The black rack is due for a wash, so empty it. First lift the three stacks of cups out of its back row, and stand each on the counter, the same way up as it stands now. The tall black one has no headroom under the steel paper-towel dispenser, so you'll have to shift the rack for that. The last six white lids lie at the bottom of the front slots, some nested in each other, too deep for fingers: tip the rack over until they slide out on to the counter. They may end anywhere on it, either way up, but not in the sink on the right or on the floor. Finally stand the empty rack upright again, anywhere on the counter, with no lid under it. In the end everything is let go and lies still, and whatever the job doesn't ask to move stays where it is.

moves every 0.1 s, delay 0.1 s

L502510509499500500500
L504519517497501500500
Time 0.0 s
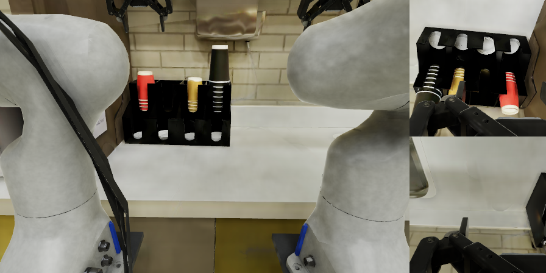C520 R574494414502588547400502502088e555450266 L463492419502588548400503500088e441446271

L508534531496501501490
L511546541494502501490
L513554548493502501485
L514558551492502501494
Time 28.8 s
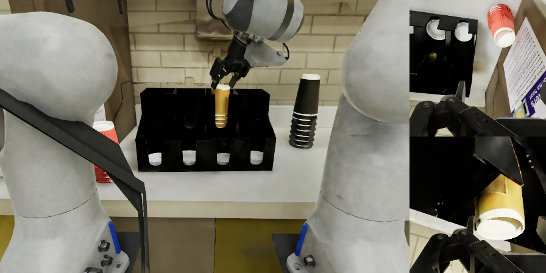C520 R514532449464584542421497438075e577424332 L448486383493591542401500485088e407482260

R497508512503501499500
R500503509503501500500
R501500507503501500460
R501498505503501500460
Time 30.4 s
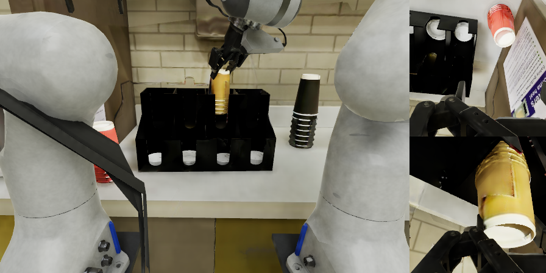C520 R512517452465583543422500438056e578424326 L448486383494591542401500485088e407482260

R504436495
R504444496
R504464497
R504481497
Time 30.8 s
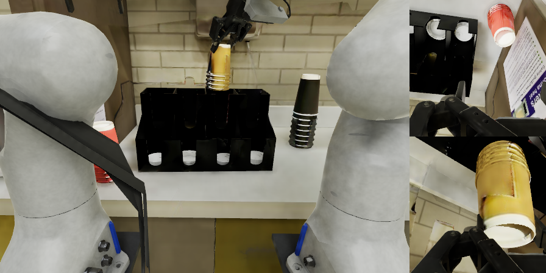C520 R512500451463582543423498437056e583426318 L448486383494591542401500485088e407482260

R505494498501503498490
R505500499500503498490
R505500499501503498490
R505500499501503498490
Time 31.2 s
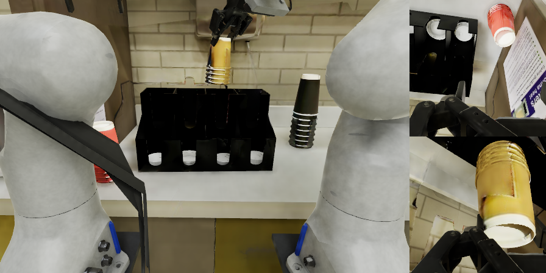C520 R512498451463582543423498437056e583426317 L448486383494591542401500485088e407482260

R505500499501503498490
R504500499501503498490
R504500499501503498490
R503500499
R503500498
R503500498
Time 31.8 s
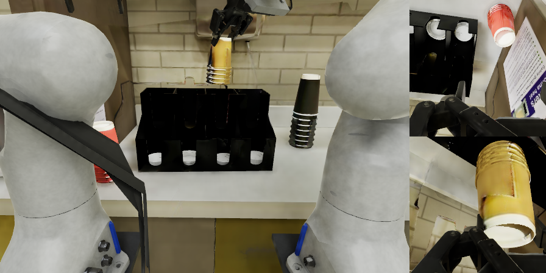C520 R513498451464583544422499438056e583426317 L448486383494591542401500485088e407482260

R503500498
R502500498
R502500498
R502501498
R502501498
R502501498
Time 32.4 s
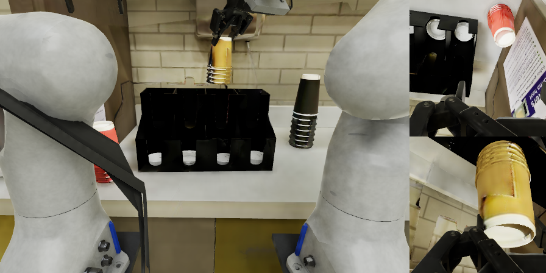C520 R513498451465583544421500438056e583426316 L448486383494591542401500485088e407482260

R502501498
R516501494
R530501491
R550500485
R564499481
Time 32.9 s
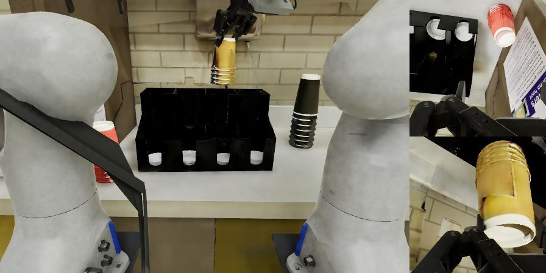C520 R517498450467583544420500440056e584427314 L448486383494591542401500485088e407482260

R573498477501497501490
R575498475501496502490
R573498474501496502490
R571499474501496502490
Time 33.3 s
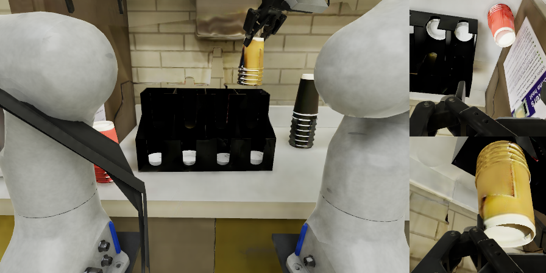C520 R543498445468584544419500441056e591433302 L448486383494591542401500485088e407482260

R569500475502496502490
R569500477502495502490
R568505478502495502490
R567510479502496502490
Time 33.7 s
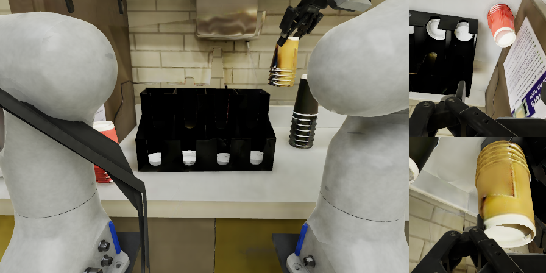C520 R563498439467584544420500440056e595440292 L448486383494591542401500485088e407482260

R559526483502496501490
R552540486502496501490
R535557491501496501490
R522568494501496501490
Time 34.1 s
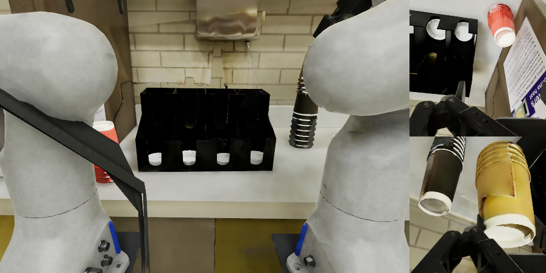C520 R582506432466584543420499440056e597445285 L448486383494591542401500485088e407482260

R509574500503497501490
R503578504503498500490
R499580507503498499490
R498580508502498499490
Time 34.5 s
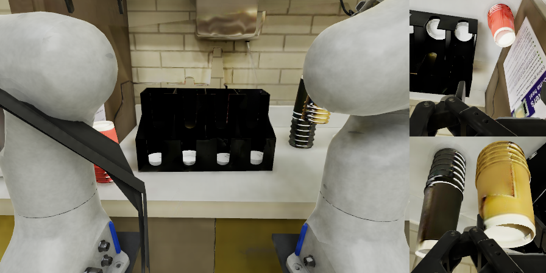C520 R586527430464583543421498438056e600445287 L448486383494591542401500485088e407482260

R499571508502499498490
R502561507502499497490
R504550507502499497490
R506542506502499497490
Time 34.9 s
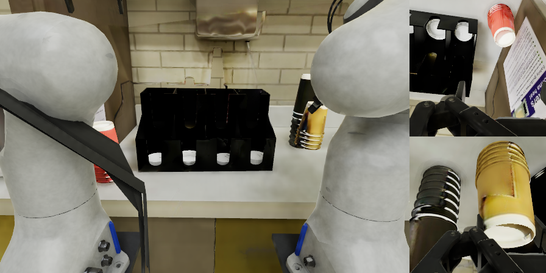C520 R585547430463583542422497438056e604442298 L448486383494591542401500485088e407482260

R506534506502500497490
R506527506503500497490
R505521505503500497490
R505518504503500497490
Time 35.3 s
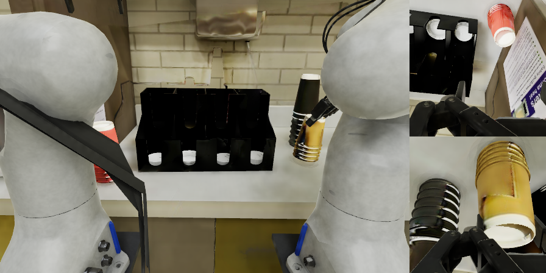C520 R585556430463583542422497438056e607441306 L448486383494591542401500485088e407482260

R505512504503500498490
R505508504503500498490
R505505504503500498532
R505504504503500498532
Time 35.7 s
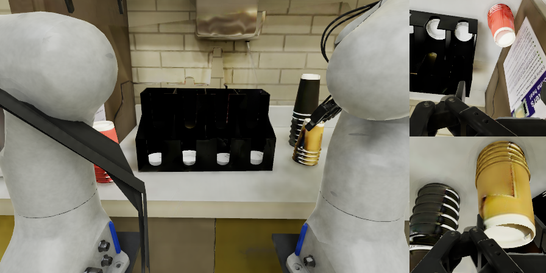C520 R585559431463583542422497438056e608441309 L448486383494591542401500485088e407482260

R505503504503500498532
R505503503503500498524
R510492498502500498515
R515481492502500498506
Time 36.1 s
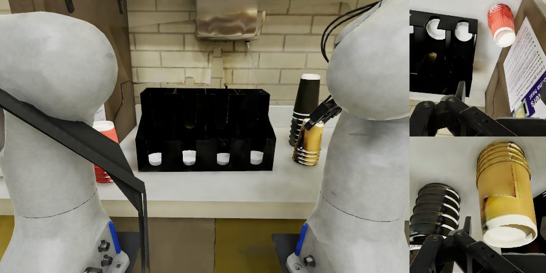C520 R585559431463583542422497438085e607441308 L448486383494591542401500485088e407482260

R516467486501501497500e483505452
R514458481501502498500e477508441
R499455485498507498495
R484455490496512497495
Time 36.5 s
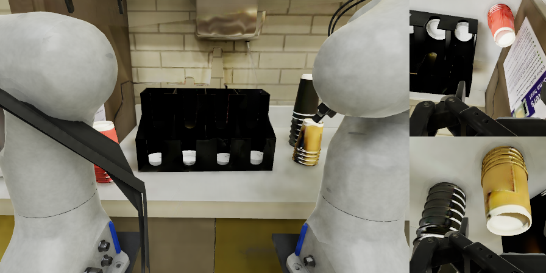C520 R589550427467585542421499439087e602440300 L448486383494591542401500485088e407482260

R467461494493515496493
R458468497491517494500
R452476495489517494495
R449481494489518495500
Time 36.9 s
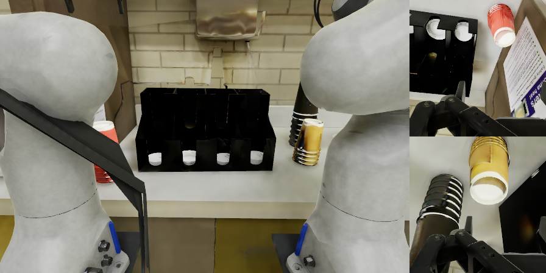C520 R579536426478589539412500452079e589437291 L448486383494591542401500485088e407482260

R443488490490518496500
R438494487491518497500
R432501484492517498500
R428505481493516499500
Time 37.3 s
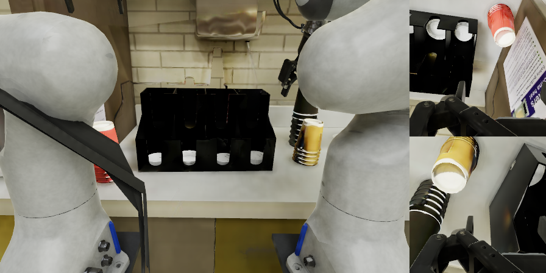C520 R563533424489593534406501466077e581434291 L448486383494591542401500485088e407482260

R426509480493515500500
R424510480494514501500
R423516481495513502500
R423520482496513502500
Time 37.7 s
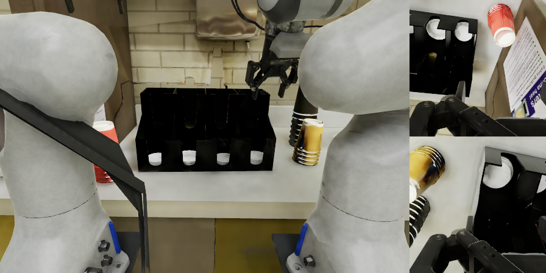C520 R539535418497595530402502482077e575431294 L448486383494591542401500485088e407482260

R426529484499511502500
R428536486502510503500
R436540490505507504500
R443544490506505504500
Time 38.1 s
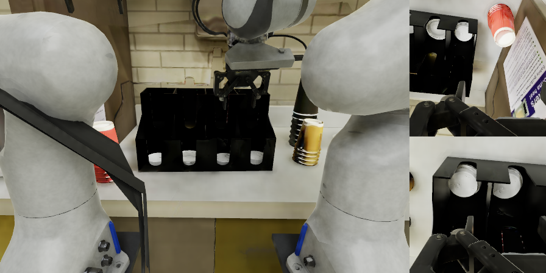C520 R522541413500595531400503492077e570428300 L448486383494591542401500485088e407482260

R453541493506504504500
R461538495507503503500
R468531498506503503500
R472526498505502504500
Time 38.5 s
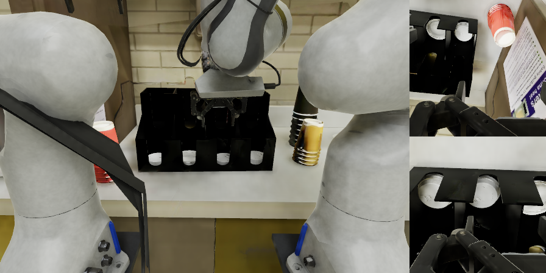C520 R508553410502592539400503497077e557424309 L448486383494591542401500485088e407482260

R479517500503501504500
R485508502501500504500
R488502504500500504500
R489499505500499504500
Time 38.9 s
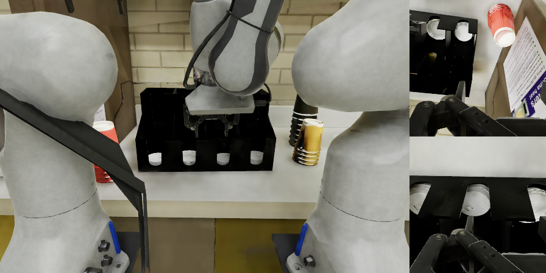C520 R505558409502591540400503498077e551424312 L448486383494591542401500485088e407482260

R489498505501499503500
R490499504501499503500
R490499503501499503500
R490499503500499504500
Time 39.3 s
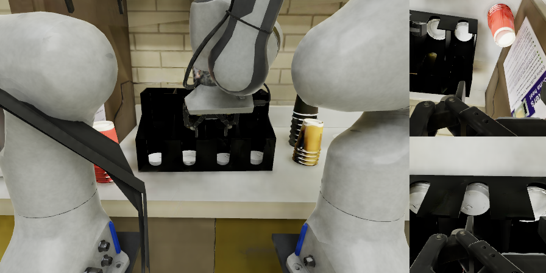C520 R505558409502591541400503498077e550424312 L448486383494591542401500485088e407482260

R490499503500499504500
R490499503500499504500
R490499503500499504500
R490499503500499504500
R490499503500499504500
R493499503
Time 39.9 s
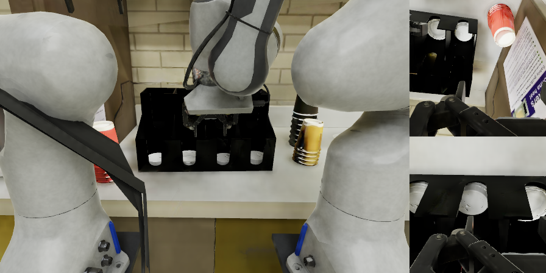C520 R504558409500591541400501498077e550424313 L448486383494591542401500485088e407482260

R496500502
R498500502
hold
hold
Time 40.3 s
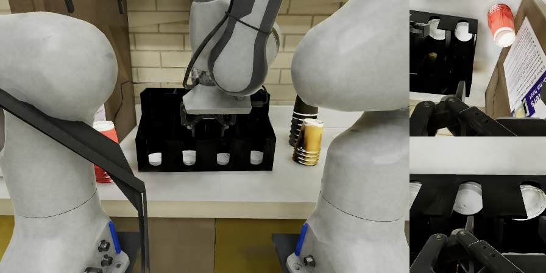C520 R503558410499591541400500498077e550423314 L448486383494591542401500485088e407482260

hold
hold
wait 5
R499506502
R499513505
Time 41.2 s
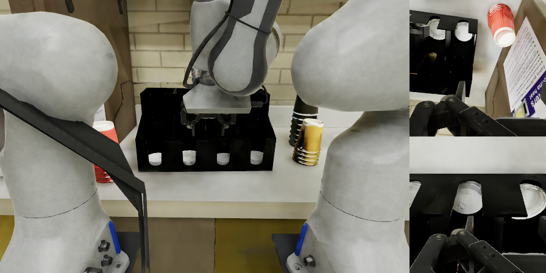C520 R503558410499591541400499498077e549423315 L448486383494591542401500485088e407482260

R498518507
R497521507
R495520507499500500500
R494517507
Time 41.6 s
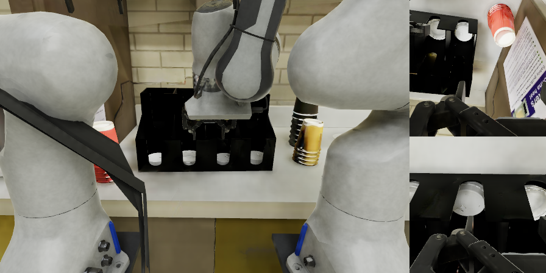C520 R503563412499591541400500497077e544424321 L448486383494591542401500485088e407482260

R494515506
R495514506
R496513505
R497512505e487504519
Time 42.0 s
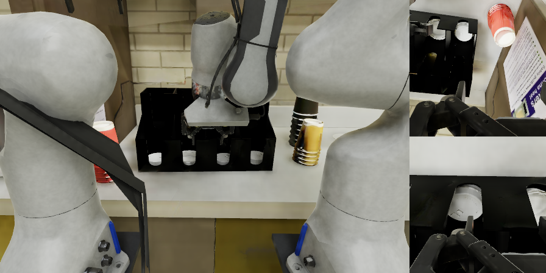C520 R502566414498591541400500496077e539424327 L448486383494591542401500485088e407482260

R497511504e487504516
R498511504
R498510504
R498510503
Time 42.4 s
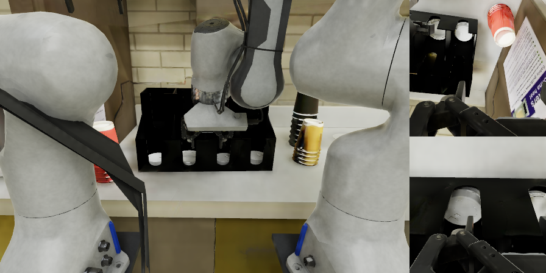C520 R502570415498591540400499497077e536425332 L448486383494591542401500485088e407482260

R499507502
R501505501
R502503501502499498460
R502502501502499498460
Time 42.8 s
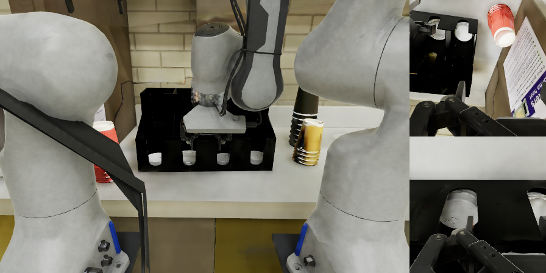C520 R501571416497592539400498497075e534426334 L448486383494591542401500485088e407482260

R503502501502500497460
R501502501502500498460
R499502500502500498460
R499502500502500498460
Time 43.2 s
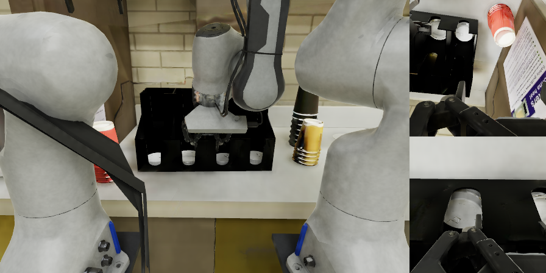C520 R502572416497592539400498497059e534426334 L448486383494591542401500485088e407482260

R500499497502500498460
R500495494
R500491492e516494489
R500489491e521493486
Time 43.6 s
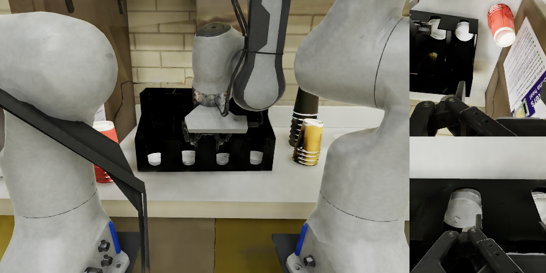C520 R502571415497592540400498496059e535426334 L448486383494591542401500485088e407482260

R500488492
R500487493
R500485495
R501483495
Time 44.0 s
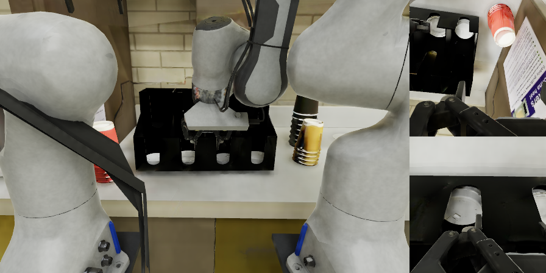C520 R502568412497592539400498497059e542424331 L448486383494591542401500485088e407482260

R501480496502501498490
R502476497503501498490
R503469498504501498490
R504463498505501498490
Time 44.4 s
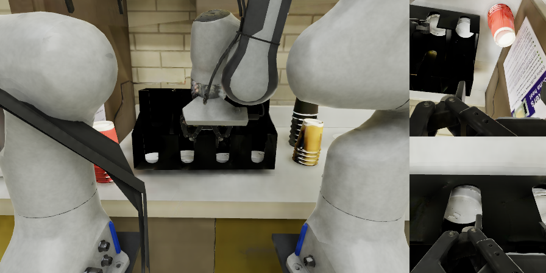C520 R501566411497593537400498497059e546423327 L448486383494591542401500485088e407482260

R505450500505501498490
R506439500506501498490
R507431510506501498490
R508428519505502499490
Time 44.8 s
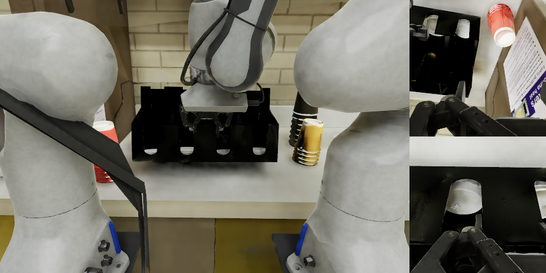C520 R502557412499593537400499499059e553423319 L448486383494591542401500485088e407482260

R508438530504502499490
R506450538503502499490
R503463538
R501474541
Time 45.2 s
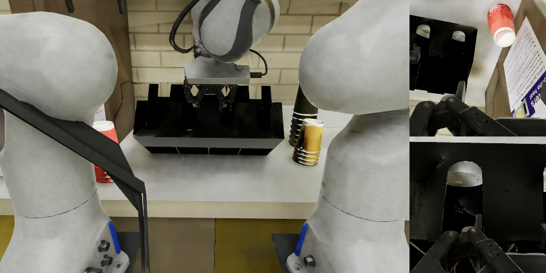C520 R504543420500591540400499502059e559423312 L448486383494591542401500485088e407482260

R499480546
R498484545
R498487548
R498491550
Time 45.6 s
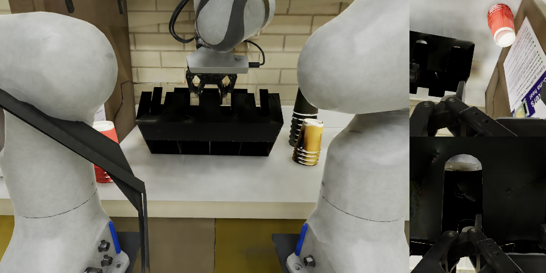C520 R505539431500591541400499503059e557422319 L448486383494591542401500485088e407482260

R498493542
R498498542
R497502542
R497503531
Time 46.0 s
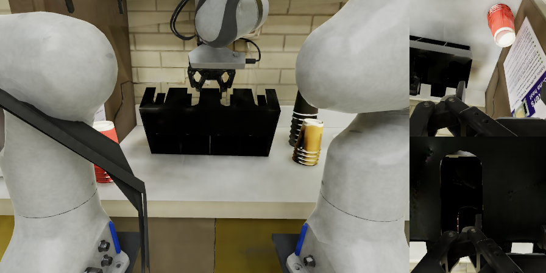C520 R506538445500591541400499504059e554422330 L448486383494591542401500485088e407482260

R497505528
R496507525
R496506517
R496507514
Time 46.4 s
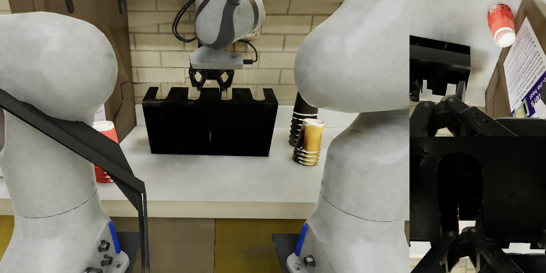C520 R506539453501591541400499504059e552423338 L448486383494591542401500485088e407482260

R496507512
R495506507
R495505502
R495504498500498499514
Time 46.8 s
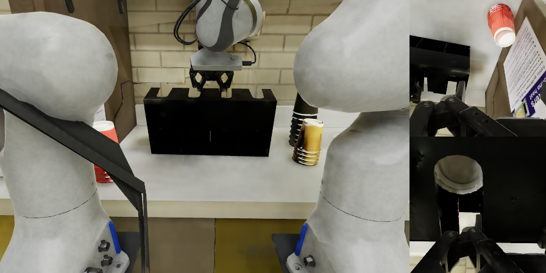C520 R506540458501591541400500504059e552423342 L448486383494591542401500485088e407482260

R495503495500498499513
R495502494500498499513
R495501494500499500507
R495500490
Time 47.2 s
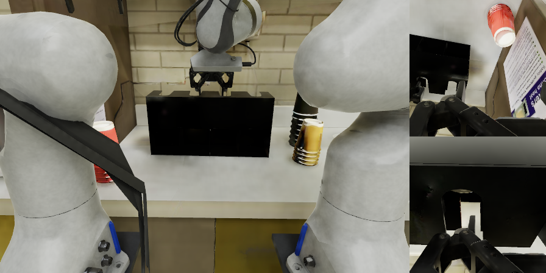C520 R506541458501591541400500503072e551424343 L448486383494591542401500485088e407482260

R495501486
R495501483
R495500482
R495499481
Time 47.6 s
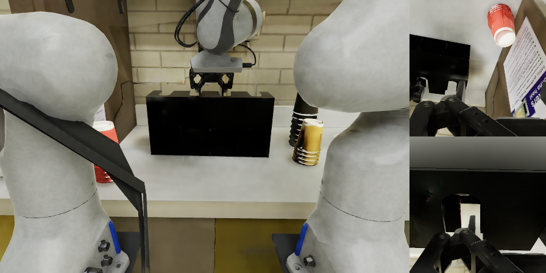C520 R506542457501591541400500503072e551424342 L448486383494591542401500485088e407482260

R495497480
R496496479
R496496479
R496496481
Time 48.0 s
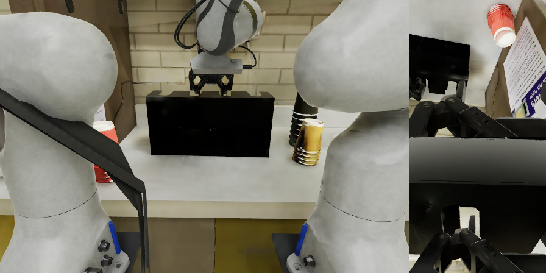C520 R506542455501591540400500502072e551423342 L448486383494591542401500485088e407482260

R496495484
R497495486
R497495488
R496496488
